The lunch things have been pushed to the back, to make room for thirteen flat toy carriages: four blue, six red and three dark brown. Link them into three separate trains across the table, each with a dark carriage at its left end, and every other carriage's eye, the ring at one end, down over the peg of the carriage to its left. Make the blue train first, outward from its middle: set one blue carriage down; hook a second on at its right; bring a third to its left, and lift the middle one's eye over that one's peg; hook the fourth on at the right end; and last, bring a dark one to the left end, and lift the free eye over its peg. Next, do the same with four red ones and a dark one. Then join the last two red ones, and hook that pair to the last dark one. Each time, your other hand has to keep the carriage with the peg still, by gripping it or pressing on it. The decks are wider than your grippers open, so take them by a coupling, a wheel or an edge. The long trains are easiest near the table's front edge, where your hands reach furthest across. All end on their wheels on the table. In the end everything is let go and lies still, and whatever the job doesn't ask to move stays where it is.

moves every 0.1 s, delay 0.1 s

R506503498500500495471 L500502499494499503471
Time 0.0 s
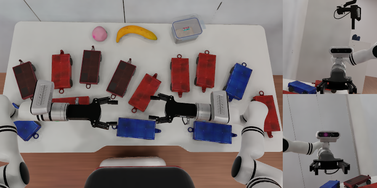C574 R511666286401505509510515598064e573635237 L484658280600507500501483401065e422636234

R512506496499500490471 L499504499488499506471
R525512492499499479481 L499510497477496512480
R535517488499498471500 L499513497467494517500
R543519486500497466500 L499515496464490519500e491501483
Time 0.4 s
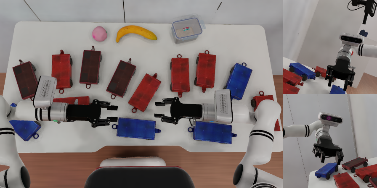C574 R520670283405532507512514598036e576636231 L484661279597523500511451413036e421636231

R545521485499497464500e528492484 L498515496464488520500e487499486
R547520486498496464500e530488490 L495515496465485520500
R549520487498496464500 L495516497465483521500
R549520487498496463500 L497515497467480521500
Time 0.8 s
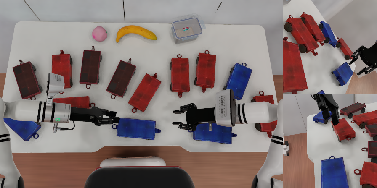C574 R538678277433574501514511598036e585633228 L483667277587550500545421458036e419637227

R547518487498495464500 L498514496469478521500e495498503
R545517489497495466500e518485514 L499514496471476520500e495497505
R543515490497495467500e517484517 L495515498473474521500
R534510494498496475500 L496514498475472521500
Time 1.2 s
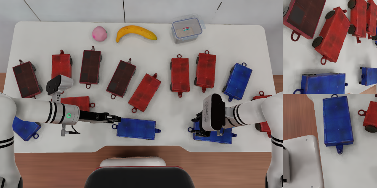C574 R556686271476597494513510599036e590629231 L481674276568573500572433517036e420636229

R523506497499497484500 L498513496477471520500
R510503499499498493500 L499513496480469520500e509497518
R503500500e511490504 L499513497481467520500e511495522
Re514488502 L497512499485466521500
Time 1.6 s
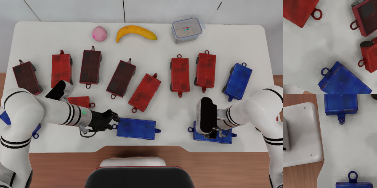C574 R561687270490599492511510599036e592626235 L480680274544590499565469569036e426636236

R503499501 L498512497487465521500
L501511496490465519500
L501511496492465519500e528496514
Re509492501 L502508497495475514500e514494514
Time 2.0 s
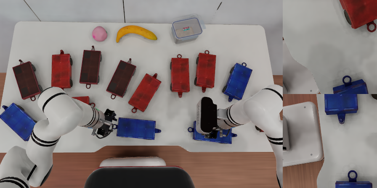C574 R562687271490599492511509599036e595623235 L479685272516599499521497598036e436635242

Re510490501 L500504500499485509500
R502499501 L499502500500493504500
R500500500
hold
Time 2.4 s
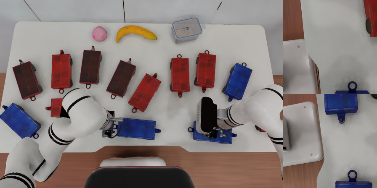C574 R562687271490599492511509599036e596622236 L479686272509600500509500600036e440634245

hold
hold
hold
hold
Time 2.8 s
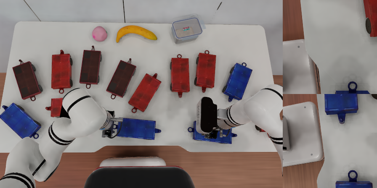C574 R562687270490599492511509599036e597622236 L479686272509600499509500600036e440634244

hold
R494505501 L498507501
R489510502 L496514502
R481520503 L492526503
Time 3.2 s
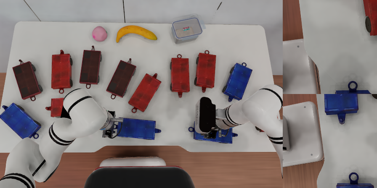C574 R560689271490599492511509599036e595623236 L479689272509600499510500600036e438634244

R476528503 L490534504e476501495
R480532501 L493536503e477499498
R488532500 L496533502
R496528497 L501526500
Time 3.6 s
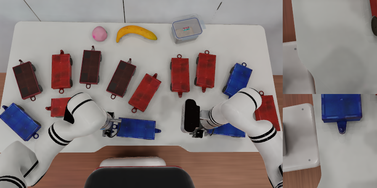C574 R553701272491599492511509599036e590627236 L477702273509600499510500600036e432635242

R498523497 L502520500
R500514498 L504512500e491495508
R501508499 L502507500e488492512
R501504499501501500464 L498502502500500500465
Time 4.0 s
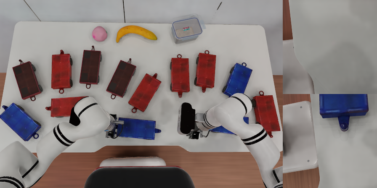C574 R553708271490599492511509599036e589629233 L479708273509600499509500600036e431635242

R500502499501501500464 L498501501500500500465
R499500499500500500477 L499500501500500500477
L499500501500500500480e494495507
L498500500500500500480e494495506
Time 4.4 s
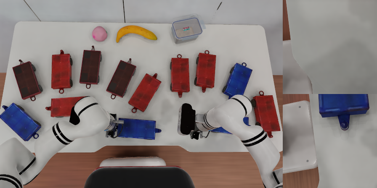C574 R553708271490599493512508599000e589629233 L479708273509600499509500600021e429633243

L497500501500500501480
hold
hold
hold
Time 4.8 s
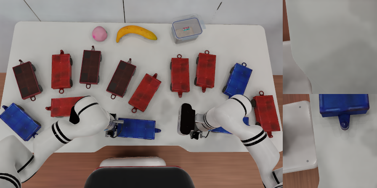C574 R553708271490599492511509599000e589629233 L478708273509600499509500600021e428633245

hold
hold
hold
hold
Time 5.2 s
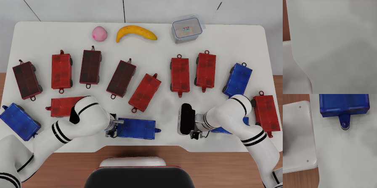C574 R553708271490599492512509599000e589629233 L478708273509600499509500600021e428633245

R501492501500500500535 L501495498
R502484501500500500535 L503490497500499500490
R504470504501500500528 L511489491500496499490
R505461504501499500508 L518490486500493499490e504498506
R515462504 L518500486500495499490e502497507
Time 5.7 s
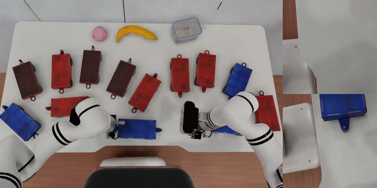C574 R554697271490599492512509599035e592626234 L481705270508600499502501600021e429633245

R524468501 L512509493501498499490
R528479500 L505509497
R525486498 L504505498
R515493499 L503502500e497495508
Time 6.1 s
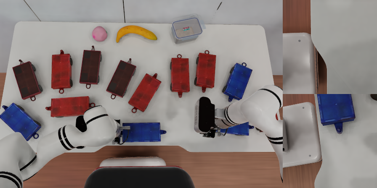C574 R563688271490599493511508599035e597622235 L484708268508600500500500600021e429632246

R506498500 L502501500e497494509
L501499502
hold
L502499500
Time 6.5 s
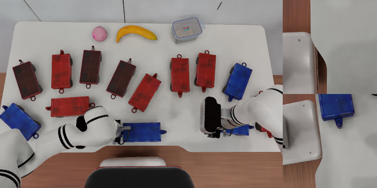C574 R564687271490599493511508599035e598620234 L484708268509600500500500600021e429631248

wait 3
R508500503
R516500506
R533499513
R544499518
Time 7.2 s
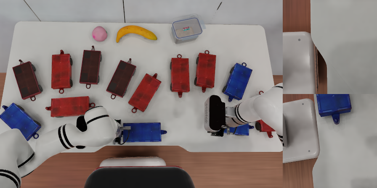C574 R571687274490599492510509599035e600618234 L484708268509600500500500600021e429631248

R539499515
R526499511
R511499506
R503499503
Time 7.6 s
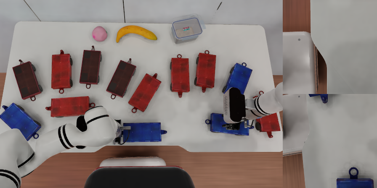C574 R583687278490599493511508599035e603614235 L484708268509600500500500600021e429631248

hold
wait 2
R493504502
R486509502
R476519503
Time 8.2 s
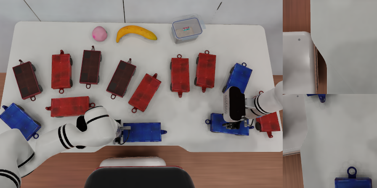C574 R580689279491599493512509599035e602616235 L484708268509600500500500600021e429631248

R470527503500500500500
R475532501
R485533500
R495529498
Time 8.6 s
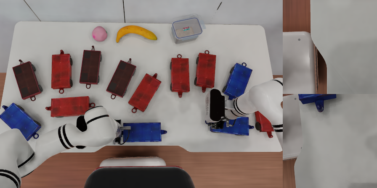C574 R572701280491599493511508599035e597621236 L484708268509600500500500600021e429631248

R498525497
R501517497
R501510497
R501504499499501500465
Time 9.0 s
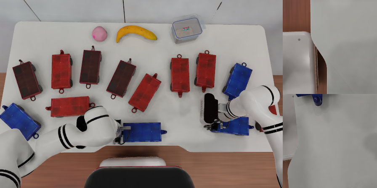C574 R571708279490599493511508599035e595624235 L484708268509600500500500600021e429631248

R500502499499501500465
R500500500500500500478
R500500500500500500480
R500500499500500500480
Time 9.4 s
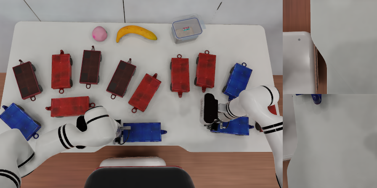C574 R571708279490599492512509599021e594624235 L484708268509600500500500600021e429631248

R500500499500500500480
R497495499
R495489499
R481482496500497500490
R468478493500496500490
R452480489500494501490
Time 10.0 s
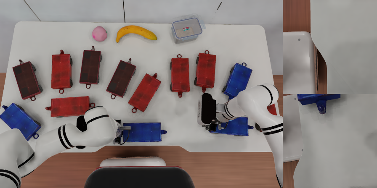C574 R564702277491599492511509599021e593624237 L484708268509600500500500600021e429631248

R445483487500493500490
R442484487500493500490
R443483489501493500490
R458487492501494501490
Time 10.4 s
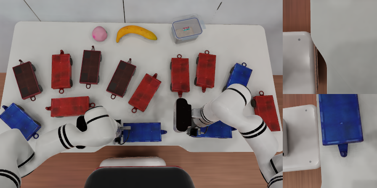C574 R543695271492599491503509600021e585628242 L484708268509600500500500600021e429631248

R471491494500496501490
R488497497
R494499500
hold
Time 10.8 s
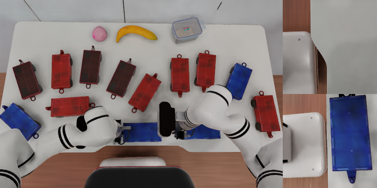C574 R535693270491599491500509600021e579629245 L484708268509600500500500600021e429631248

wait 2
R496504499
R491507498
R484514497
R480520496
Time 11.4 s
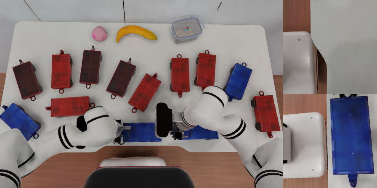C574 R532696269492599491500509600021e577630245 L484708268509600500500500600021e429631248

R484522497e495502500
R491521498e500500500
R499518501
R501516501
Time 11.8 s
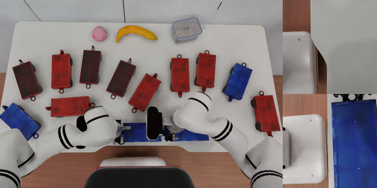C574 R528704269491599491499509600021e575631245 L484708268509600500500500600021e429631248

R500511500
R500507499
R499503499
Re502498503
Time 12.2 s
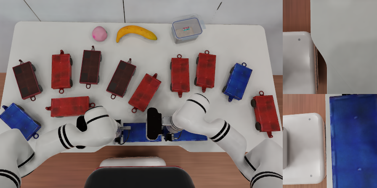C574 R528708268491599491500509600021e575631244 L484708268509600500500500600021e429631248

Re503497503
hold
hold
hold
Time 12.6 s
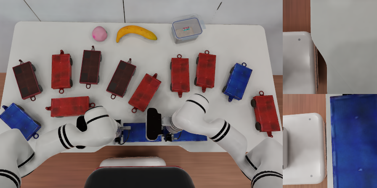C574 R528708268491599491500509600021e576631244 L484708268509600500500500600021e429631248

R501500500500499500515
R501500500500499500515
R500500501500500500513
hold
hold
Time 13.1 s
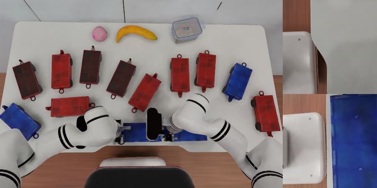C574 R528708268492599491499509600034e576631245 L484708268509600500500500600021e429631248

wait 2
R501494500 L500500500500500500515
R501487501 L500500500500500500515
R502474503 L499493500500500500513
R504465504 L498485500e497492511
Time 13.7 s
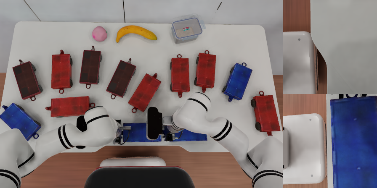C574 R528702269491599490500510600034e577630246 L485707268510600500500500600034e428630249

R509466504 L495472500500501501500e496489515
R514472503 L492464501
R516481502 L486471502501512501500
R515489502 L479482501502522502500
